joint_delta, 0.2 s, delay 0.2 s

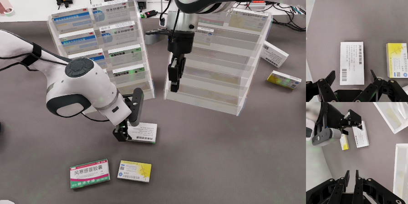R joints 11 37 38 -85 6 97 -24, 378 -49 224, -56 9 -82, 77 -31 -56, 20. L joints 9 31 -50 -139 40 164 23, 314 109 55, -4 -26 -97, -99 12 1, 89. Camera -23 2 799, 52 3 -86, 0 -100 -4

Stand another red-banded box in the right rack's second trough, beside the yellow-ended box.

R500516510505516479403501 L497502502504501499500500
